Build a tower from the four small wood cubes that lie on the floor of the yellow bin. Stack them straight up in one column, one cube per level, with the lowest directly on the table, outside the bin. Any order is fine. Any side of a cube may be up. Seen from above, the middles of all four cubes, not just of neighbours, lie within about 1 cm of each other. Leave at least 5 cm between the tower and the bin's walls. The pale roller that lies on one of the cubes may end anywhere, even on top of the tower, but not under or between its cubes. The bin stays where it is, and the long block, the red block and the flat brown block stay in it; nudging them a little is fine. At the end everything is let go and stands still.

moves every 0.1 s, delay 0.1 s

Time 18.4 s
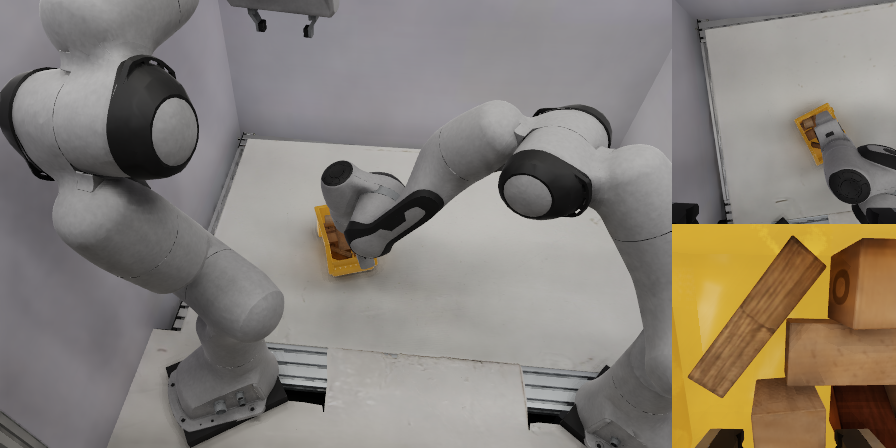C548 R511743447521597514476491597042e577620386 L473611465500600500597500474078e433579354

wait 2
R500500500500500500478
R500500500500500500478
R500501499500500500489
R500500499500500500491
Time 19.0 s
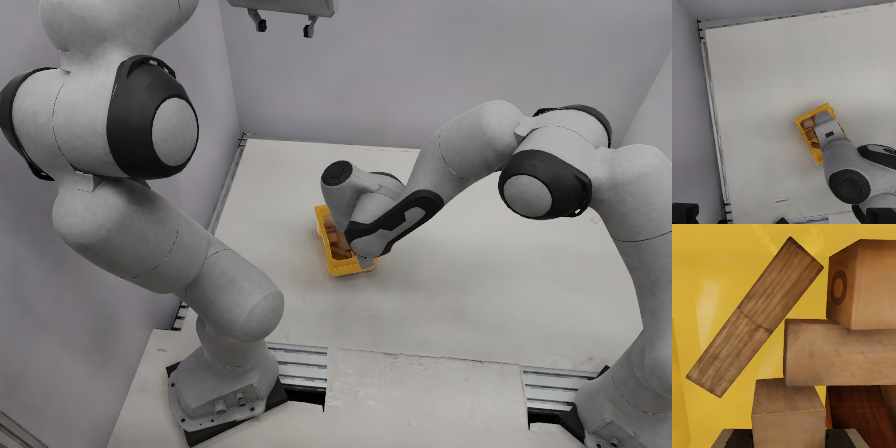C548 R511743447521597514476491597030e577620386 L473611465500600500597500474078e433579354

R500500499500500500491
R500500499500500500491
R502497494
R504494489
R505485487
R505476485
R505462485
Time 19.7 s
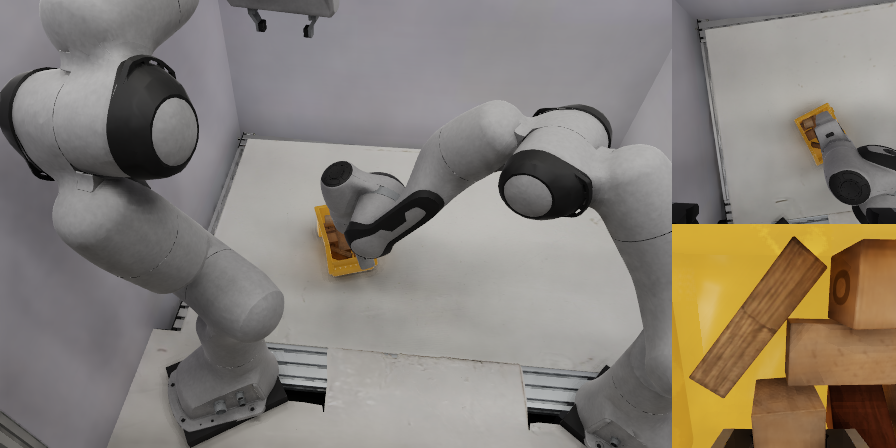C548 R511743446521597515477490597030e577619386 L473611465500600500597500474078e433579354

R505449487
R506434490
R508424491
R518426503
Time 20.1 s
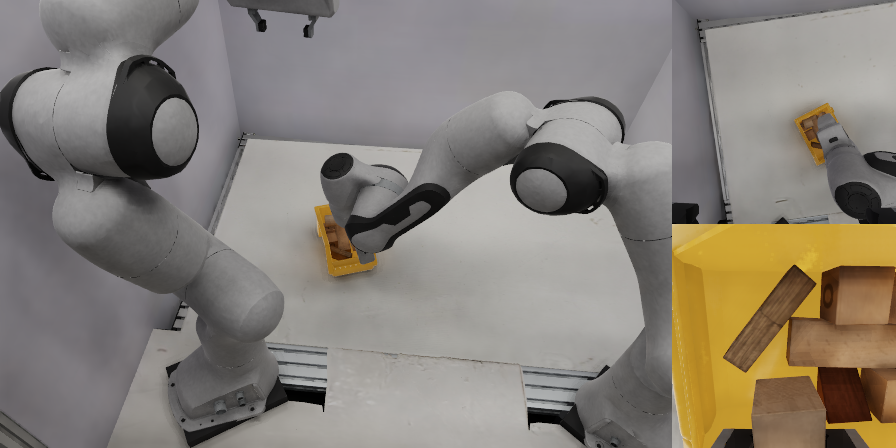C548 R510733445520597516476489597030e580614383 L473611465500600500597500474078e433579354

R528433515497500499490
R536454525496499499490
R540472531495499499490
R540486532495499499490
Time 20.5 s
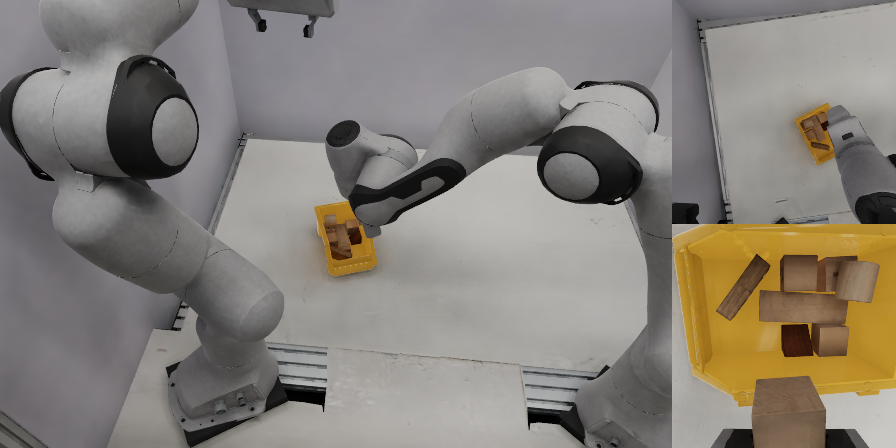C548 R515717452520596518477486596030e586606381 L473611465500600500597500474078e433579354

R530492521495499499490
R527494520495499500490
R524495522496498500490
R523495524496498500490
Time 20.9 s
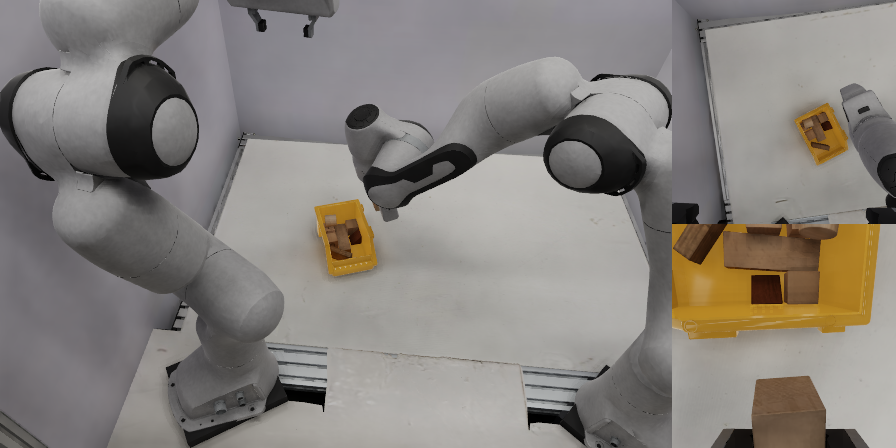C548 R525716462522596517478488597030e590605384 L473611465500600500597500474078e433579354

R524503529496498501490
R522511532496498501490
R514511525497498502490
R508522520497498502490
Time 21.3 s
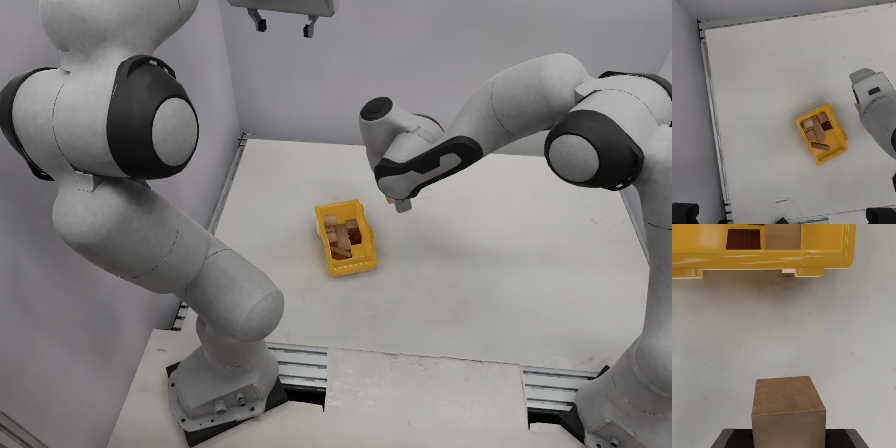C548 R534718470523596516478489597030e592607388 L473611465500600500597500474078e433579354

R504530516498498502490
R500536511498498502490
R498538509498498502490
R497527508498498502490
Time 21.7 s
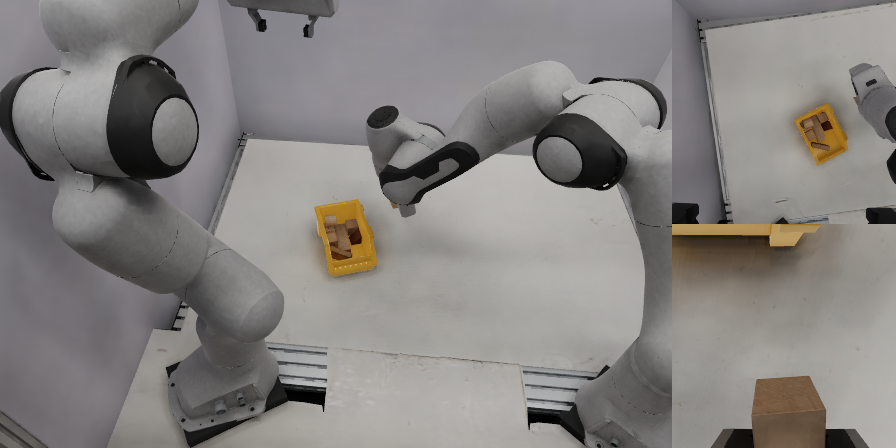C548 R536727472523596515478490597030e591611391 L473611465500600500597500474078e433579354

R496522507
R495517507
R495510507
R496509507
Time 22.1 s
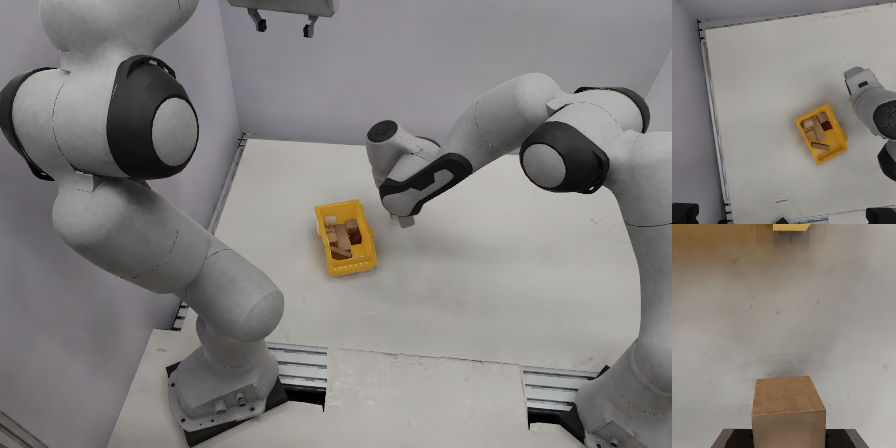C548 R536737472522597514477491597030e588617394 L473611465500600500597500474078e433579354

R497508507
R497504507
R497503507
R497502507
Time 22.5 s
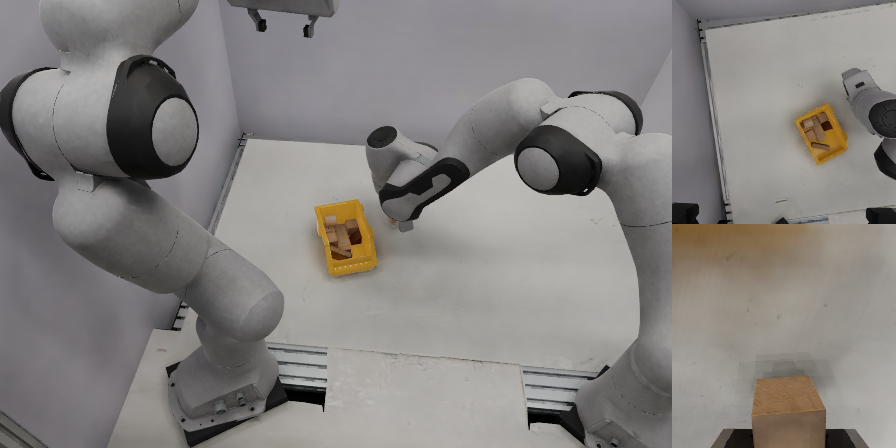C548 R536740473522597514477492597030e588619395 L473611465500600500597500474078e433579354

R497500507
R497498506
R497496506
R497495506
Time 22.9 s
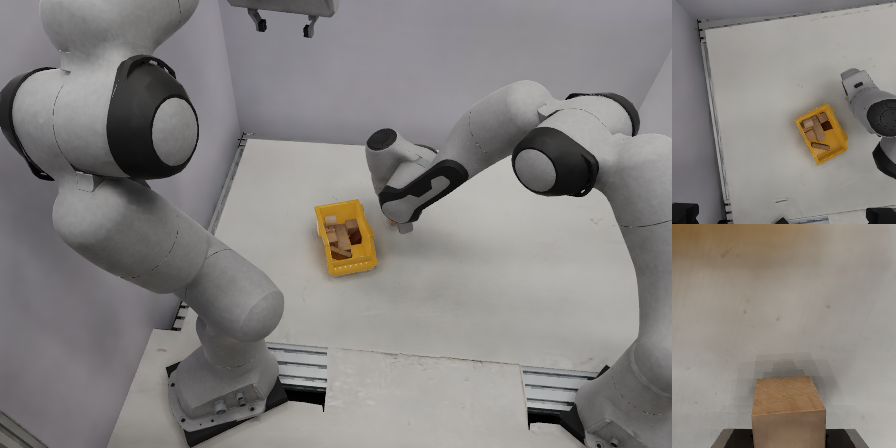C548 R536742473522597513477492597030e587620396 L473611465500600500597500474078e433579354

R497495506
R497495506
R498497505
R498501503
R499504501
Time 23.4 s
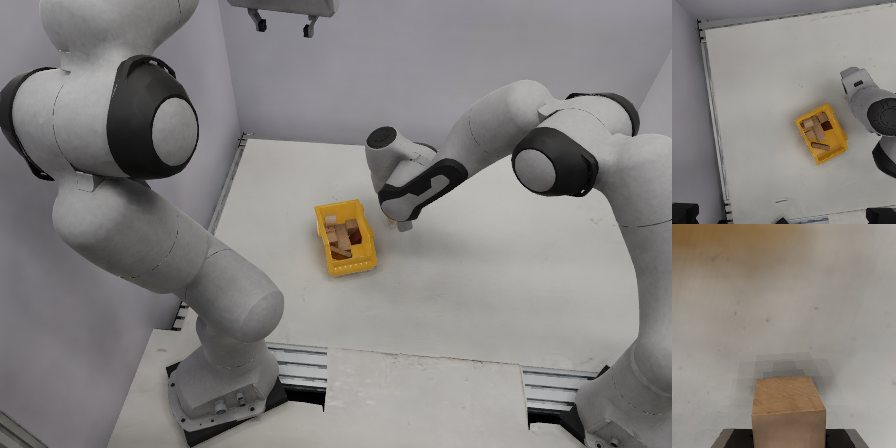C548 R536741474521597514477490597030e587620396 L473611465500600500597500474078e433579354

R499507500
R500507500
R500506500
R500504500
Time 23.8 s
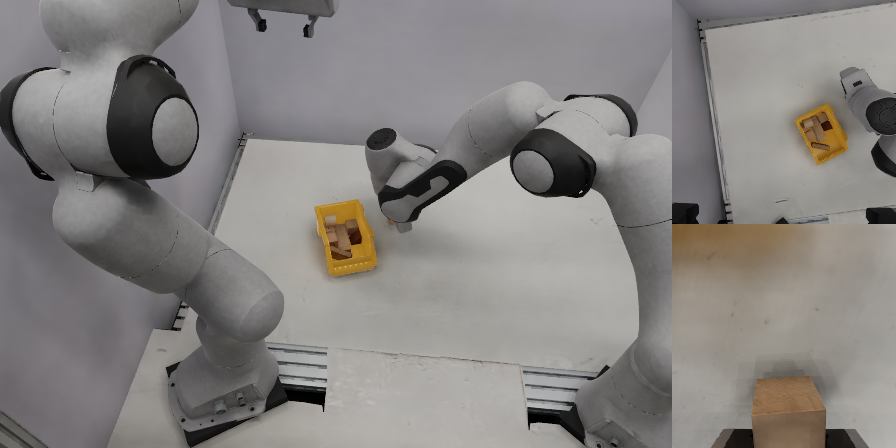C548 R536743474521597514477491597030e587621397 L473611465500600500597500474078e433579354

R499503500
R499502500
hold
hold
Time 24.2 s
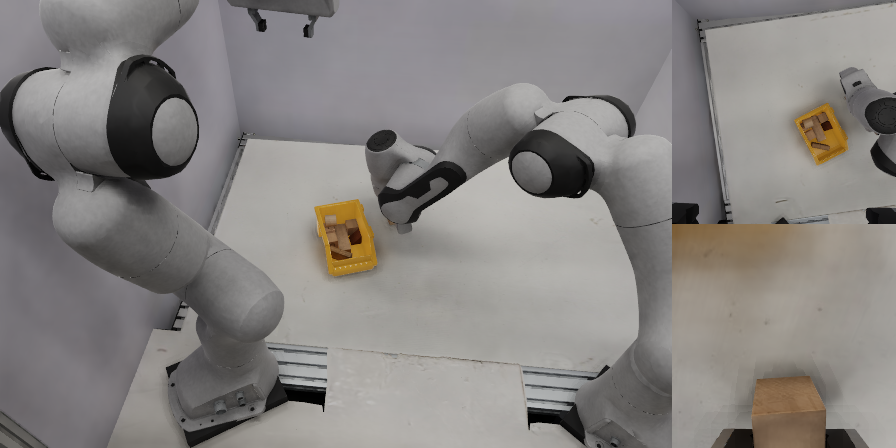C548 R536743474521597514477491597030e587622397 L473611465500600500597500474078e433579354

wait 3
R499501500500499500539
R500501500500500500539
R500501500500500500531
R500500499500500500510
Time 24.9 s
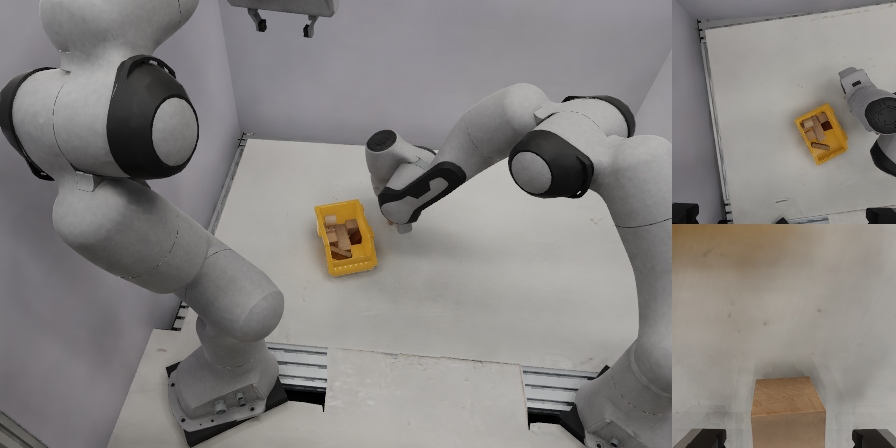C548 R536744474521597514476491597068e587622397 L473611465500600500597500474078e433579354

hold
hold
hold
R500498500
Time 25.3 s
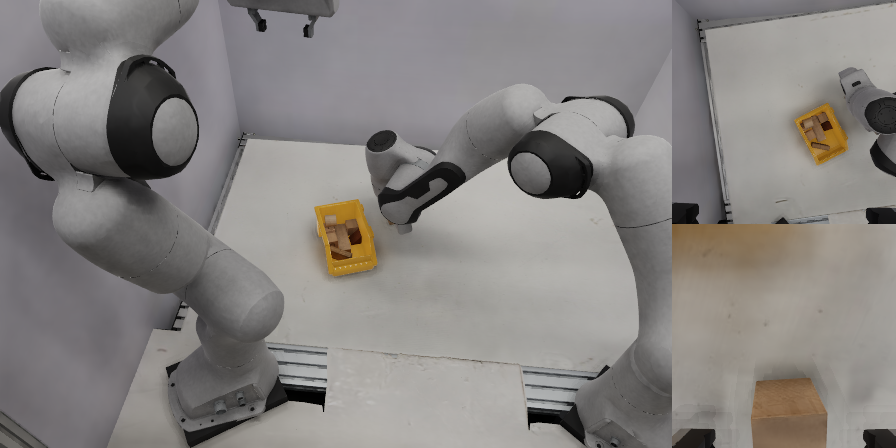C548 R535744474521597514476491597068e586622397 L473611465500600500597500474078e433579354

R500496500
R502488499
R503480497
R503466497500500501500
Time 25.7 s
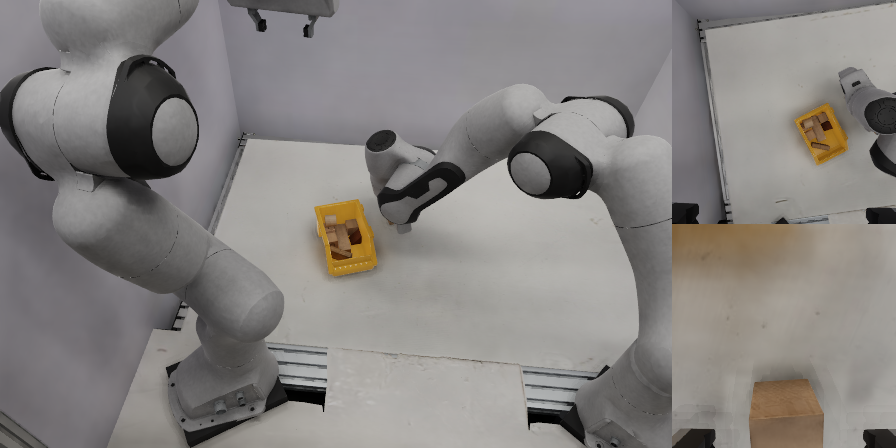C548 R535743475520597515476490597068e587621396 L473611465500600500597500474078e433579354

R504453496500500502500
R498441490500500504500
R493434483499500505500
R484446471498499504500
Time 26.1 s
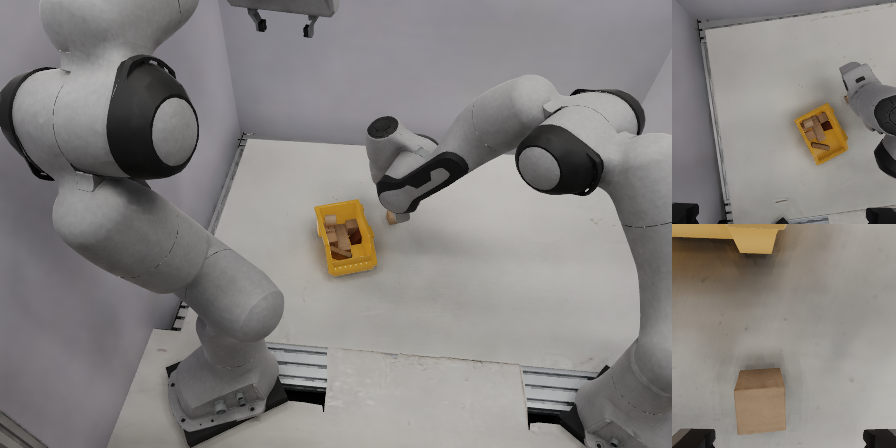C548 R532730477515597518476486596068e588616394 L473611465500600500597500474078e433579354

R477461462498499504500
R473477458498499503500
R471490456498500503500
R470496458498501503500
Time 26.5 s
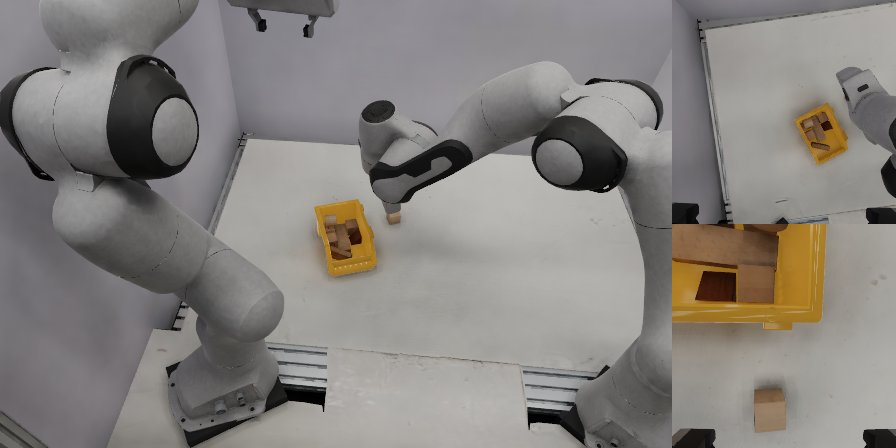C548 R523721471510598519474484595068e589610389 L473611465500600500597500474078e433579354

R473498463499502503500
R471498465500502504500
R469499466500502505500
R476500473500502504500
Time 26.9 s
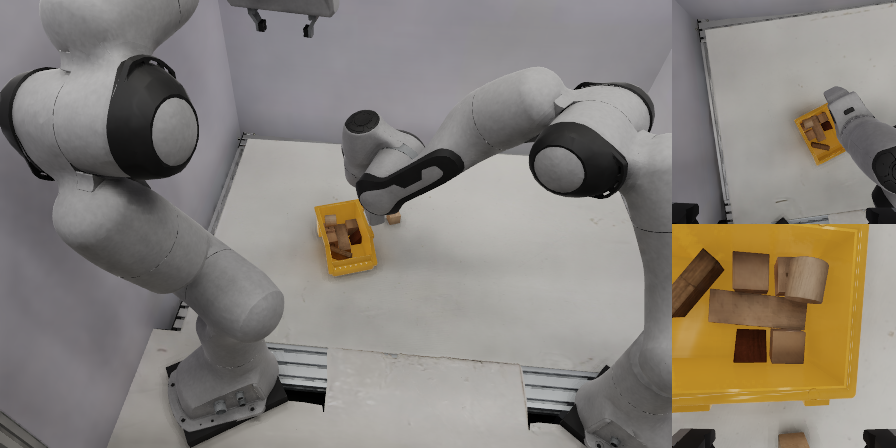C548 R512721461506598518473484595068e586610386 L473611465500600500597500474078e433579354

R479511476500503503500
R482521480500503503500
R488531486500503502500
R492536492500503501500
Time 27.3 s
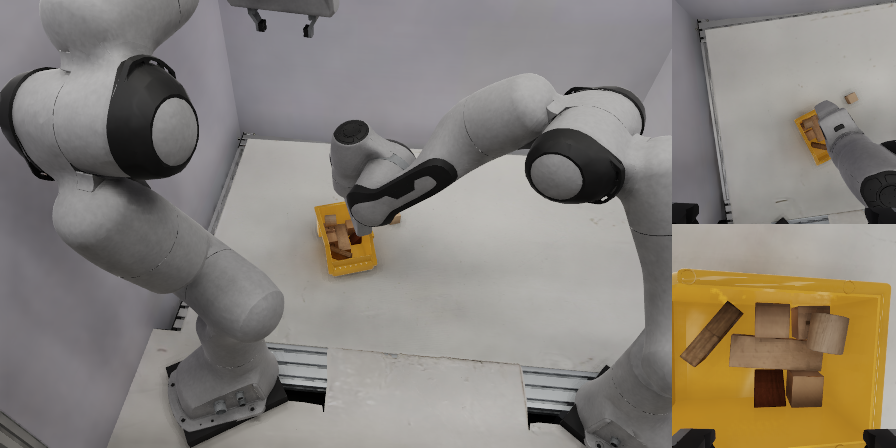C548 R505723455503598518474483595068e584611385 L473611465500600500597500474078e433579354

R497529497
R499525502
R499519504
R499514504
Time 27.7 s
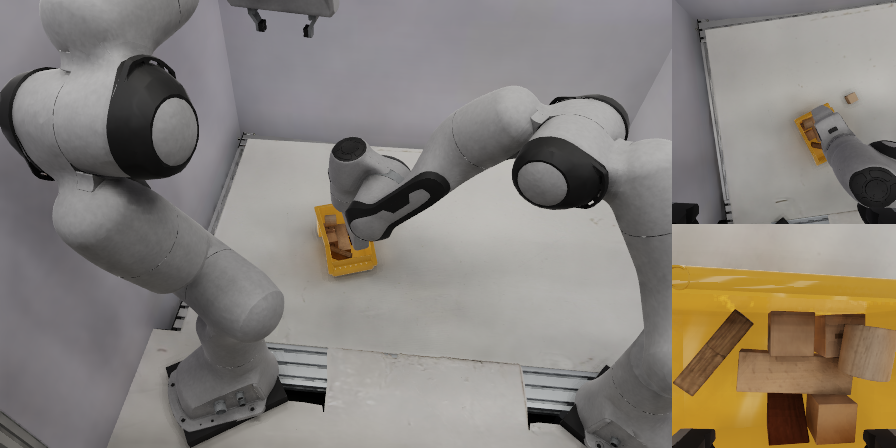C548 R504732453503599517474484595068e581615386 L473611465500600500597500474078e433579354

R499512503
R499512503
R499509502
R499509502
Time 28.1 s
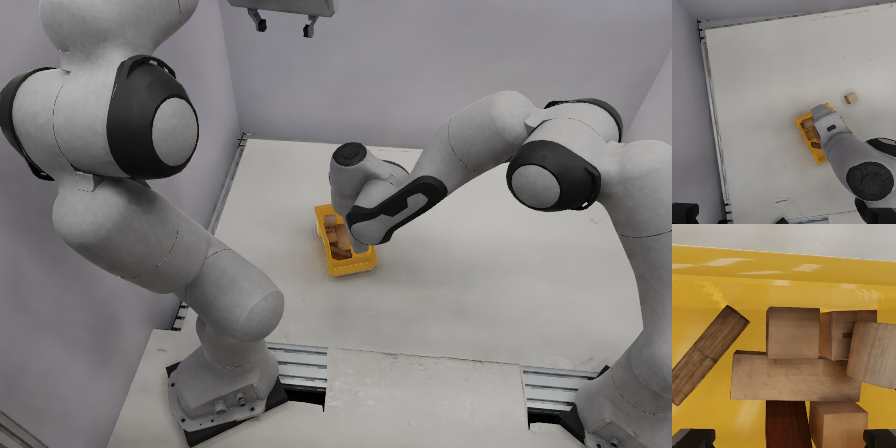C548 R504736453503599517475485596068e580618388 L473611465500600500597500474078e433579354

R499508502
R499506502
R499504502
R499503502
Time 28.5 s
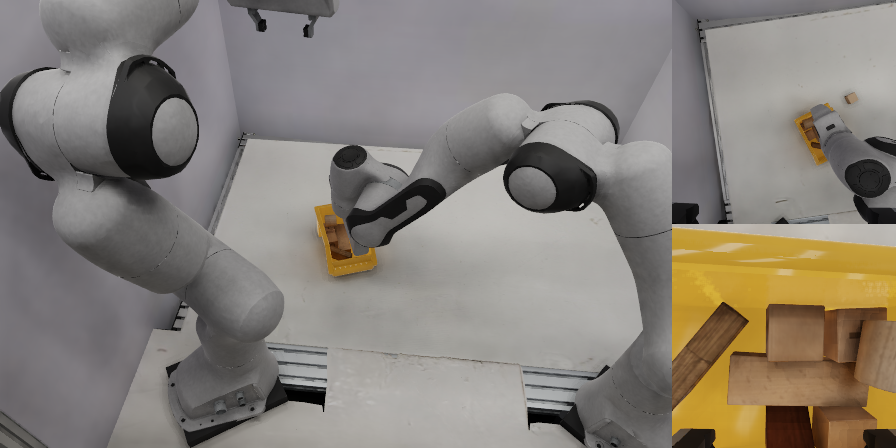C548 R504738453502599516475485596068e579619388 L473611465500600500597500474078e433579354

R498502502
R499501501
hold
R499502500
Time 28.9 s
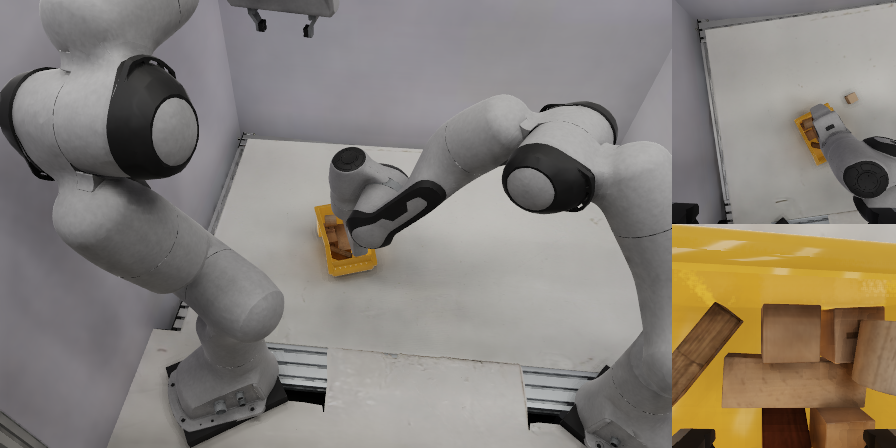C548 R504738454503598518476483596068e579620388 L473611465500600500597500474078e433579354

R500504500
R500505500
R500506500
R500505500
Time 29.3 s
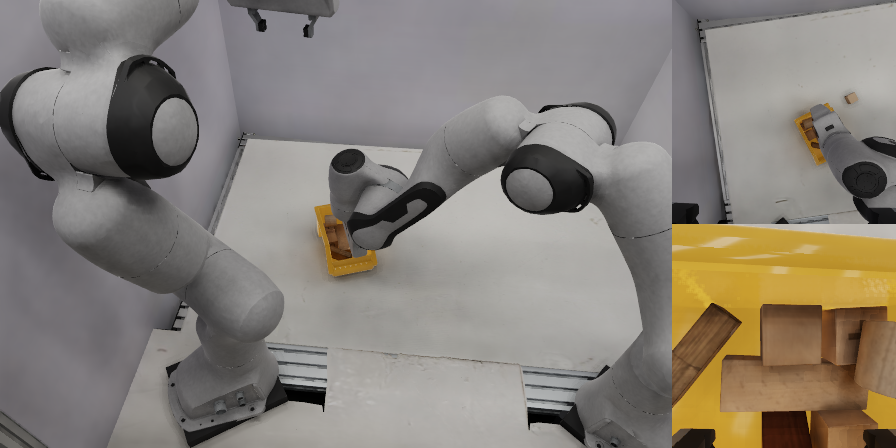C548 R504739454503598519476483596068e579620388 L473611465500600500597500474078e433579354

R500503500
hold
hold
hold
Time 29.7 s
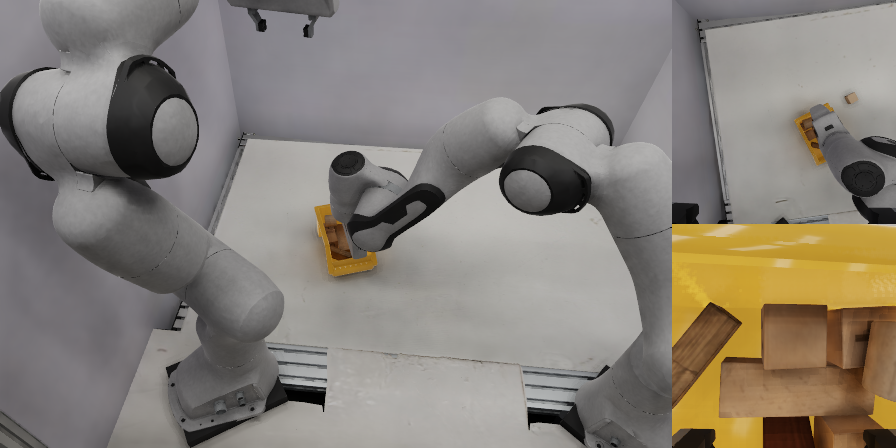C548 R504740454503598519477483596068e579621389 L473611465500600500597500474078e433579354

hold
R502501501
R504502501
R506504502
R507505501
R506506501
R505506500
R504505499
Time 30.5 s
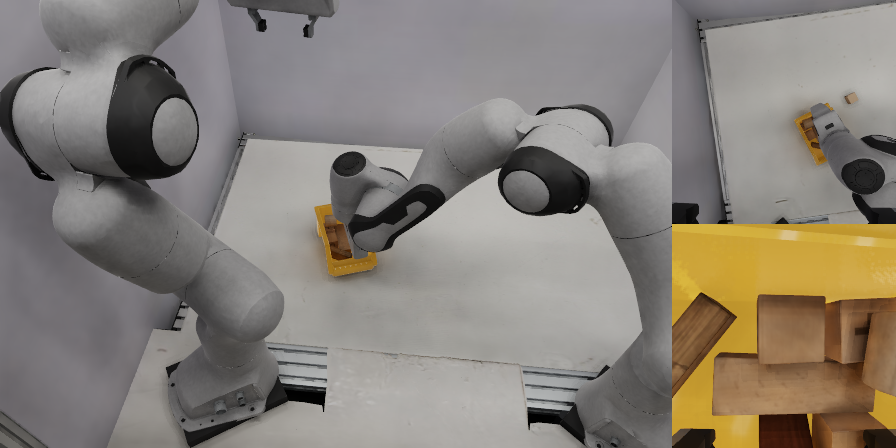C548 R505742454503598519477482596068e578622389 L473611465500600500597500474078e433579354

R504505499
R504505499
R505505498
R505505498
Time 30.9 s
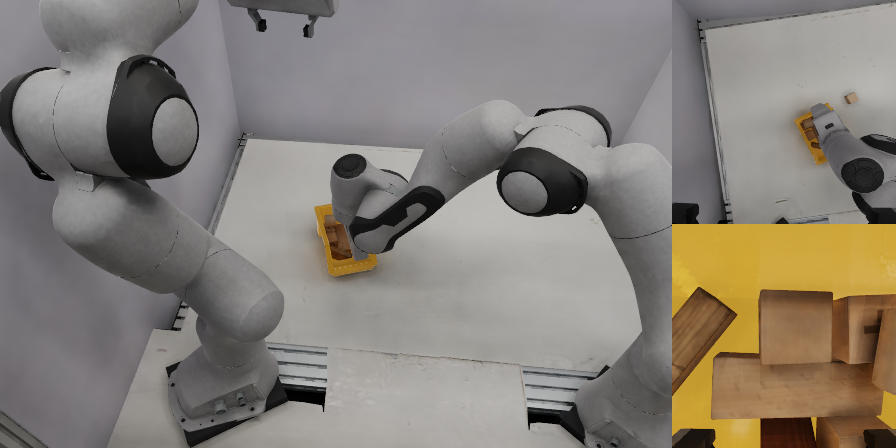C548 R505742454503598519476482596068e578622389 L473611465500600500597500474078e433579354

R506507497
R506506497
R506506497
R507506497
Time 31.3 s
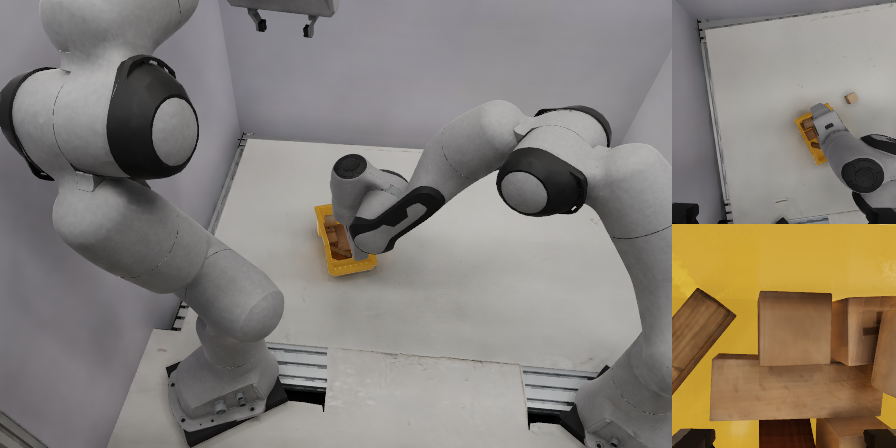C548 R505743454503598519476482595068e578622389 L473611465500600500597500474078e433579354

R507506497
R507506497
R500500500
R500500500500500500500
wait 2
R500500500500500500495
R500500500500500500495
R500500500500500500494
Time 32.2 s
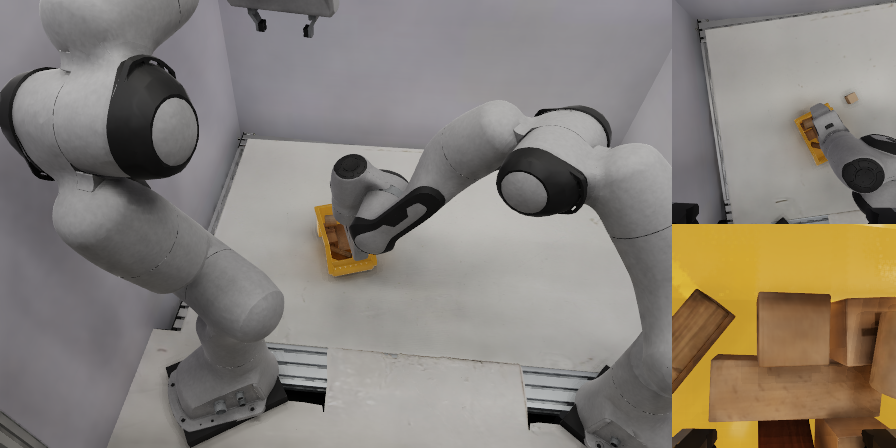C548 R505742455502598520476481595059e578622389 L473611465500600500597500474078e433579354

R501500499500500500494
R501500499500500500495
R501499499500500500494
R502501497499500499494
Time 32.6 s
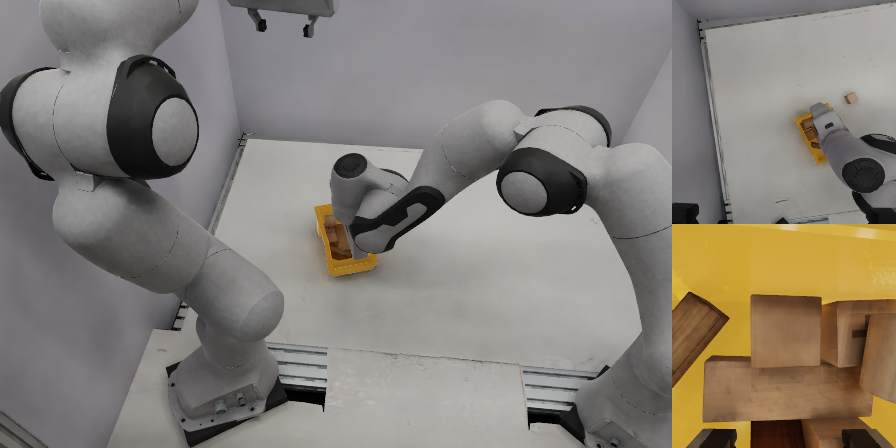C548 R504742455502598520476481595050e578622389 L473611465500600500597500474078e433579354

R502500497499500499494
R502499497499500499494
R503501496499500499494
R503500497499500499494
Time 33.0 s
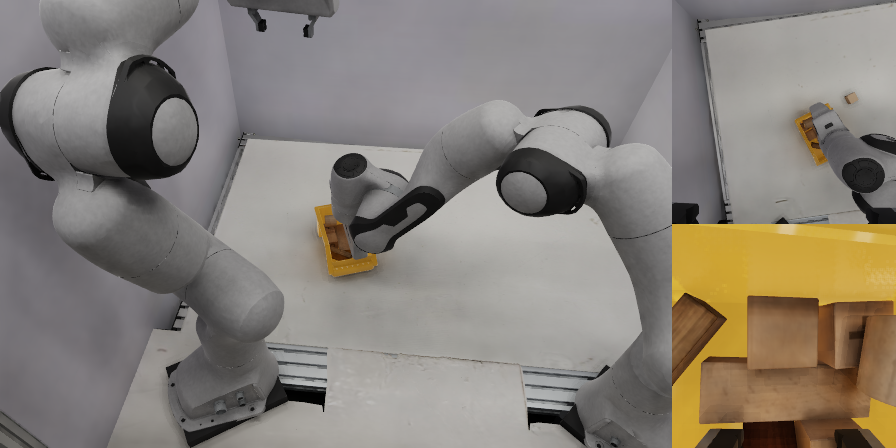C548 R504742455502598520476481595040e578622389 L473611465500600500597500474078e433579354

R503500496499500499494
R504501496499500499494
R503500497499500499494
R503501496499500499494
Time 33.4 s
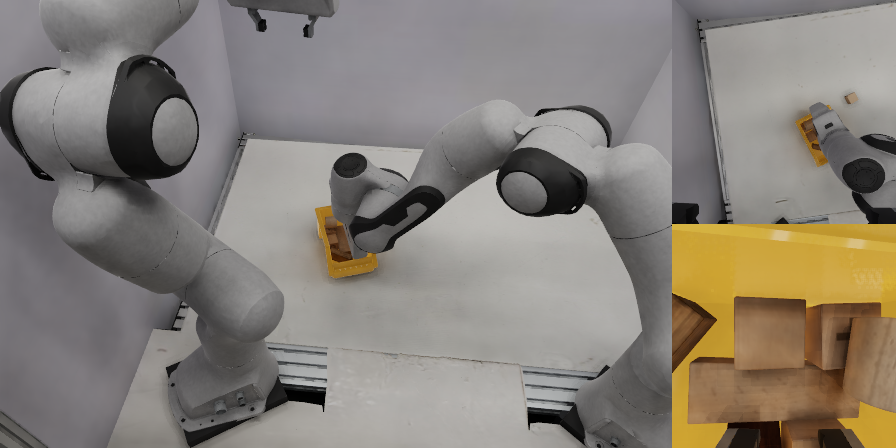C548 R504741456501598521476480595016e578622389 L473611465500600500597500474078e433579354

R504502495498500499494
R503501496499500499494
R504502496498500499495
R505493495
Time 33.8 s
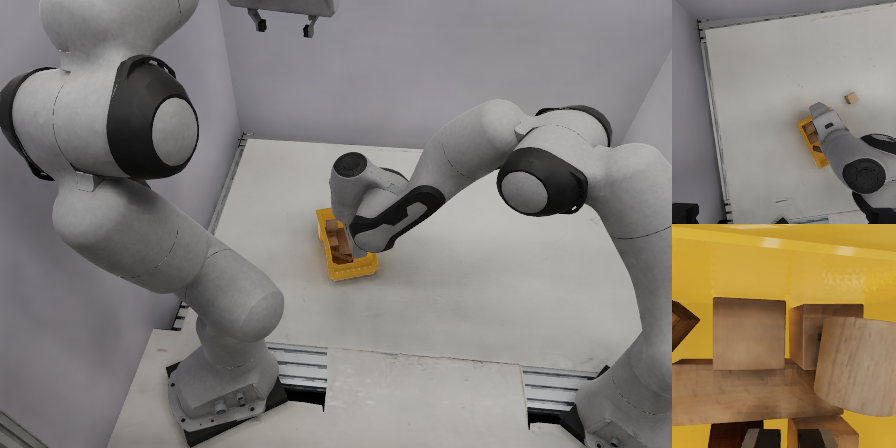C548 R504741456501598521476480595014e578622389 L473611465500600500597500474078e433579354

R506485494498501499495
R507481493498501499505
R507475493
R505477499
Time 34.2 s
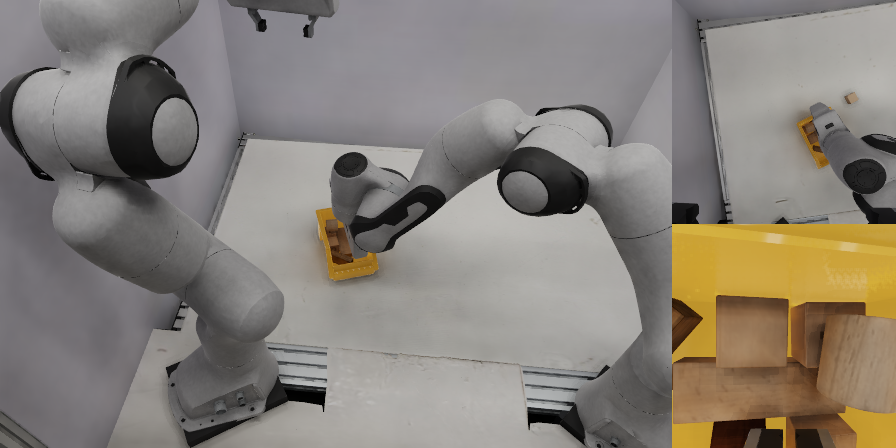C548 R504740455501598521476480595004e579621389 L473611465500600500597500474078e433579354

R502480504
R502485504
R501489506497501499500
R499490509497501499500
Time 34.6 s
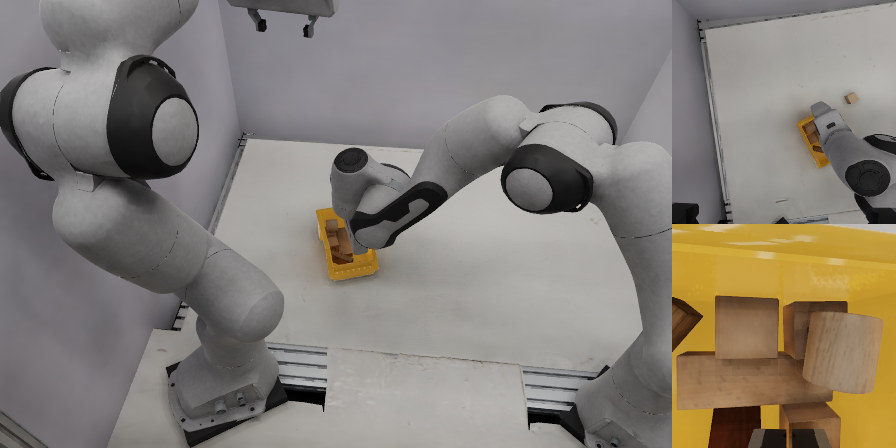C548 R505738456502598521476480595003e579620389 L473611465500600500597500474078e433579354

R496491510497501499500
R495492510
R494494508497500500500
R494496507497499500500
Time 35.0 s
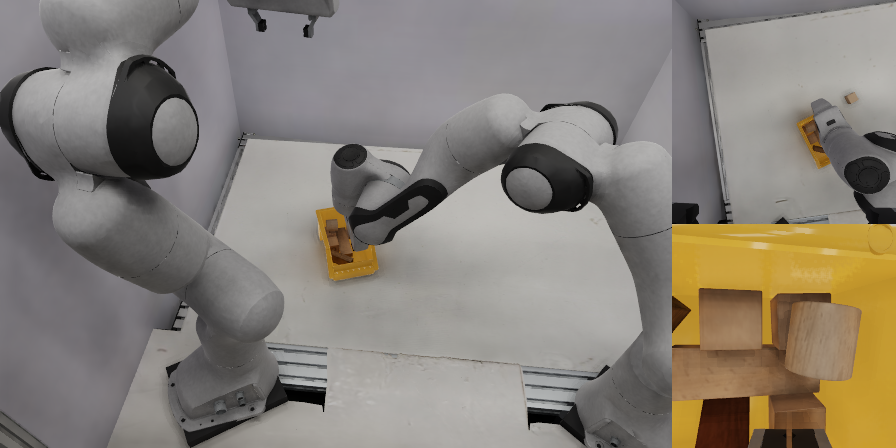C548 R505737458503598521477480595003e579620389 L473611465500600500597500474078e433579354

R495496505497499500500
R496496504497499500500
R496497503496499500500
R497498503496499500500
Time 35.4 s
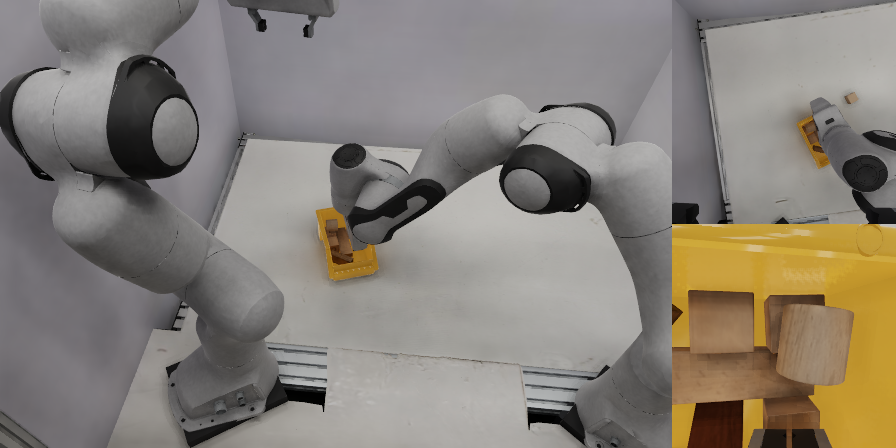C548 R505738459503598521478480595003e579621389 L473611465500600500597500474078e433579354

R496500503497499500500
R496501503497499500500
R496500503497499500500
R496498503497499500500
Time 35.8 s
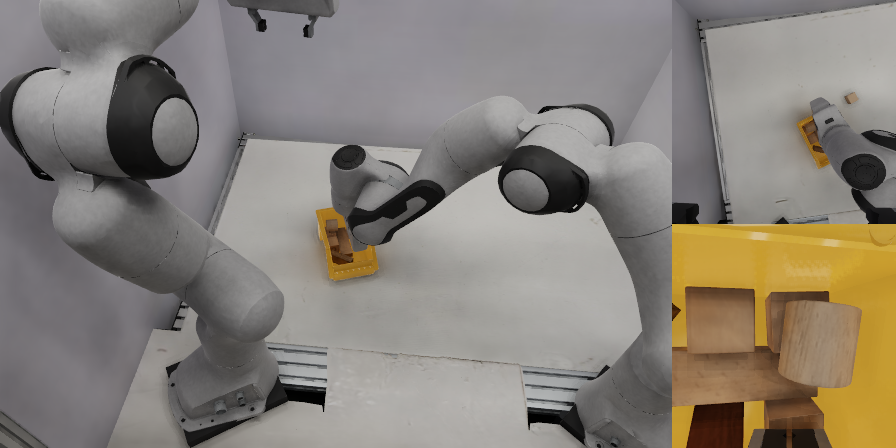C548 R505739459504598521478480595003e579622390 L473611465500600500597500474078e433579354

R495496503497499501500
R495494503497499501500
R495494503497499501500
R496494503497499501500
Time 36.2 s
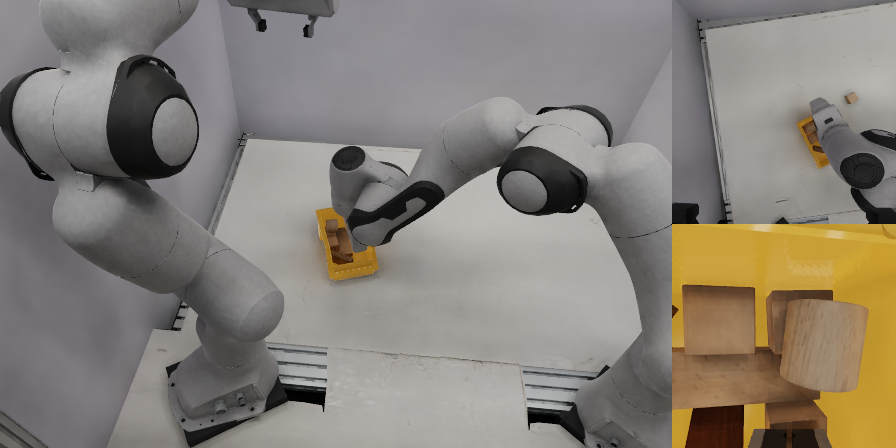C548 R504739459503598521478480596003e579622390 L473611465500600500597500474078e433579354

R497495503
R498497502
hold
hold
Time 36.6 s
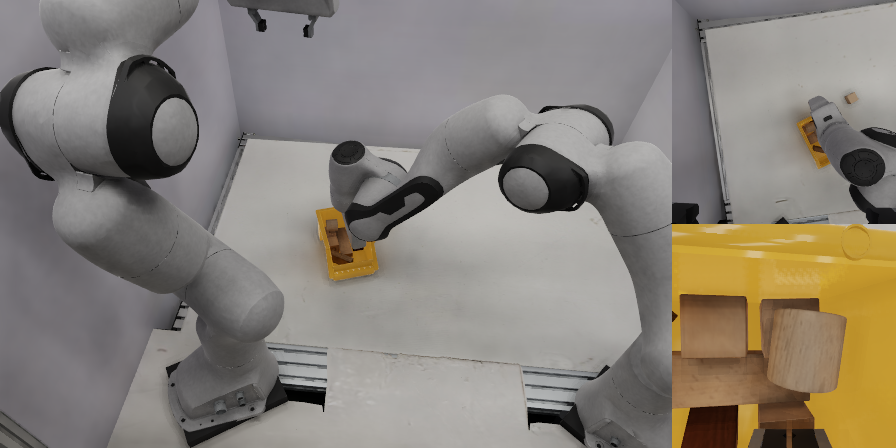C548 R504738460502598519477482596003e579622391 L473611465500600500597500474078e433579354

hold
hold
hold
hold
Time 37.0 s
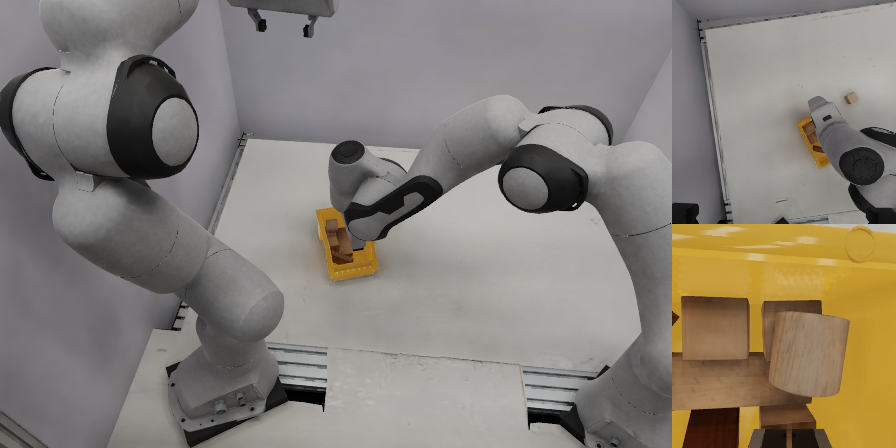C548 R504738459503598518477483596003e579623391 L473611465500600500597500474078e433579354

hold
hold
R502498499500500500540
R503497498500500500540
R504495497500500500540
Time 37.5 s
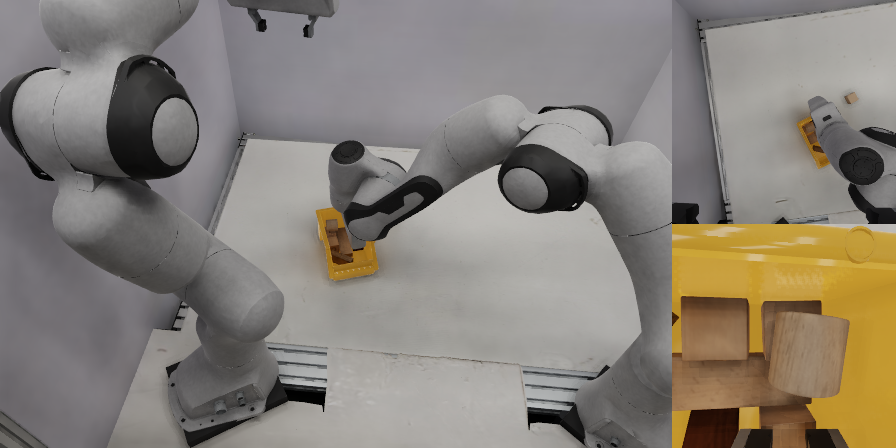C548 R504738460502598518477483596026e579623391 L473611465500600500597500474078e433579354

R504493497500500500531
R505494490500500500520
R506495484500501500508
R507495484
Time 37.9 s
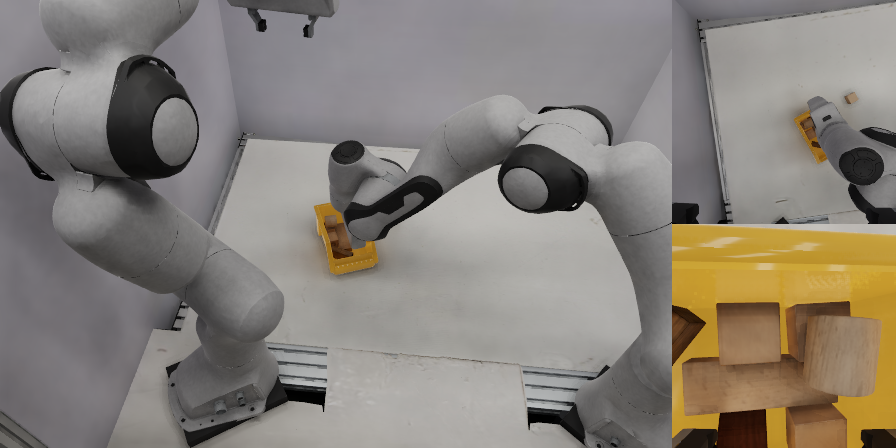C548 R503738459502598518477483596066e579622391 L473611465500600500597500474078e433579354

R508495481
R508495480
R508494479
R507494481502502500500
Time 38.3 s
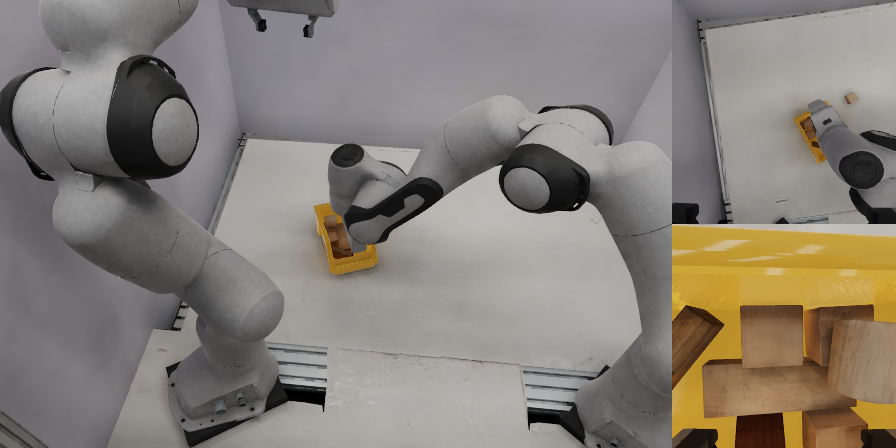C548 R504739456503599517476485596066e579622390 L473611465500600500597500474078e433579354

R507494484502503501500
R507494486502503501500
R508494490503503501500
R508494492503502501500
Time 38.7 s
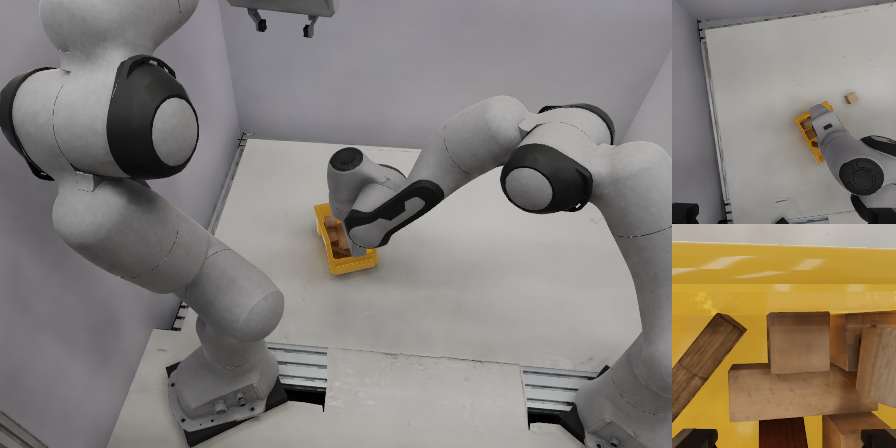C548 R504739453504599516476485596066e579621389 L473611465500600500597500474078e433579354

R507495493503502501500
R507497494503502502500
R506499494503502502500
R506500495503502502500
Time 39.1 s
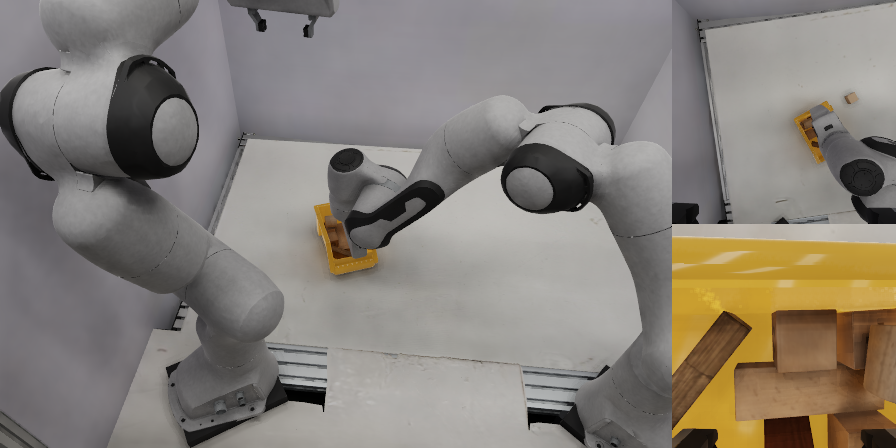C548 R504740453504599516476486596066e579620389 L473611465500600500597500474078e433579354

R506500495503502501500
R505499496503502501500
R505498497503502501500
R505498497503502502500
R505498497503502502500
R505498497503502502500
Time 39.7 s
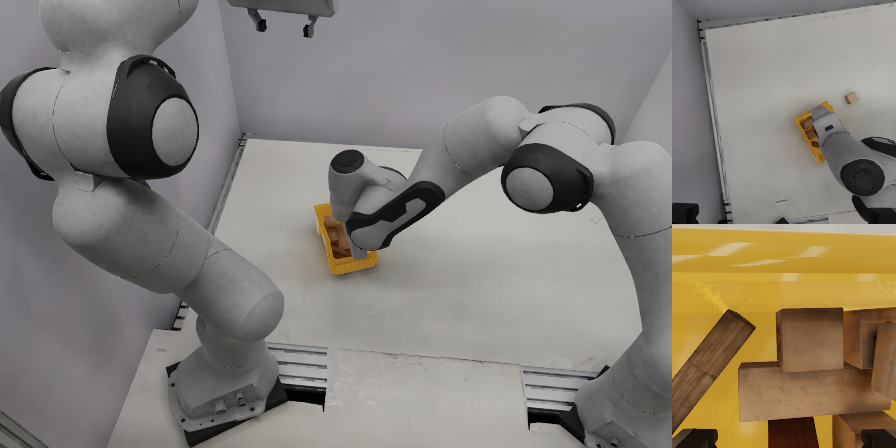C548 R504740452504599516477485596066e579620389 L473611465500600500597500474078e433579354

R505497497503501501500
R504496497
R503495498
R502496499
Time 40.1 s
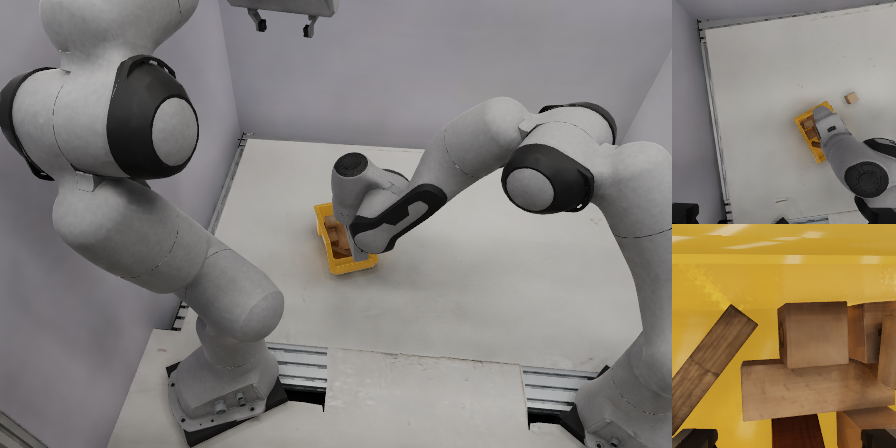C548 R505740451503598518478483596066e579619388 L473611465500600500597500474078e433579354

R501497500
hold
hold
R499502501
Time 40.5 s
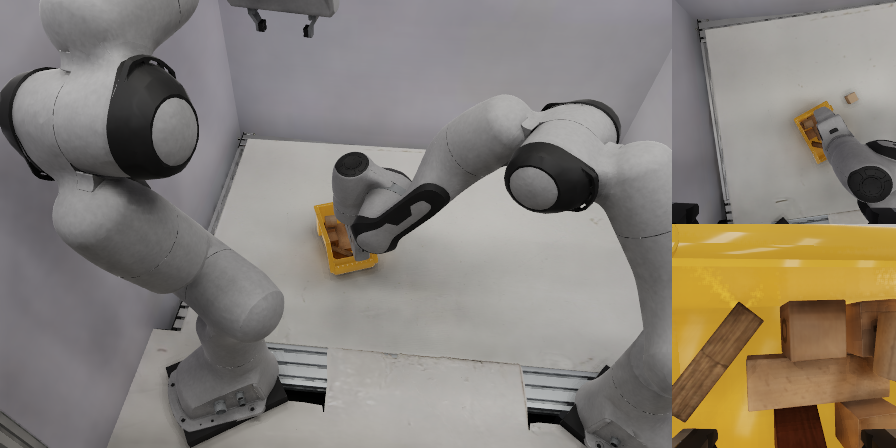C548 R506739451503598518478483596066e579618387 L473611465500600500597500474078e433579354

R499503501
R499502501
R499502501
R499502501
R499502501
R499502501
R499502501
R499502501
R499502501
R499502501
R499501501
R498501501
R498501503
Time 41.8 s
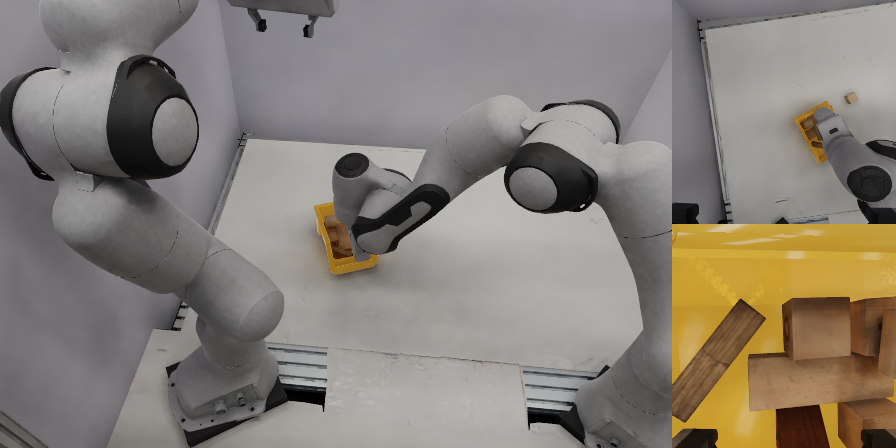C548 R506740451503598518478483596066e579619387 L473611465500600500597500474078e433579354

R499503506
R499504506
R499505505
R499505504
R499505503
R499505503
